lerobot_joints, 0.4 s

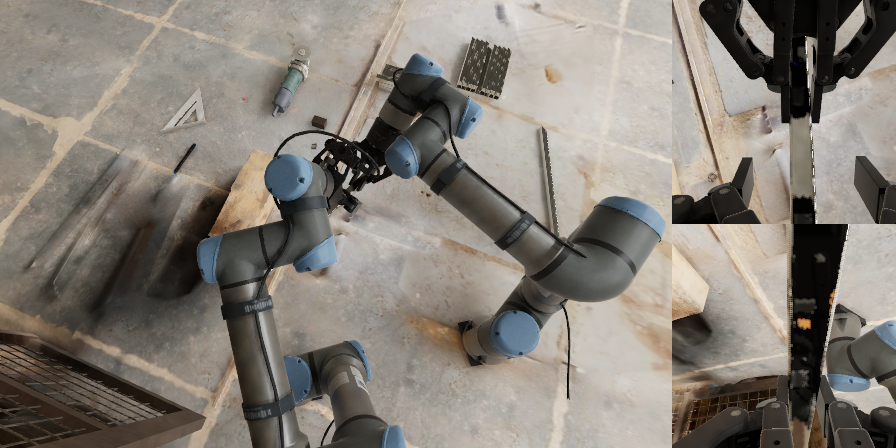R joints -54 -98 -77 -96 131 87, 416 48 429, -41 52 -75, -79 -61 1, 20. L joints -87 -66 -99 -89 67 51, 382 93 464, 29 -37 -88, -79 -62 1, 69. Camera -8 183 1269, 36 -7 -93, -19 -98 0
{"right_j1.pos": -54.3, "right_j2.pos": -98.0, "right_j3.pos": -77.4, "right_j4.pos": -96.4, "right_j5.pos": 131.2, "right_j6.pos": 86.5, "right_grip.pos": 23, "left_j1.pos": -86.8, "left_j2.pos": -65.8, "left_j3.pos": -98.9, "left_j4.pos": -88.6, "left_j5.pos": 67.3, "left_j6.pos": 51.0, "left_grip.pos": 78}

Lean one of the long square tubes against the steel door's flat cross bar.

{"right_j1.pos": -54.3, "right_j2.pos": -98.0, "right_j3.pos": -77.4, "right_j4.pos": -96.4, "right_j5.pos": 131.2, "right_j6.pos": 86.5, "right_grip.pos": 0, "left_j1.pos": -86.9, "left_j2.pos": -65.3, "left_j3.pos": -101.9, "left_j4.pos": -86.1, "left_j5.pos": 67.3, "left_j6.pos": 50.9, "left_grip.pos": 70}
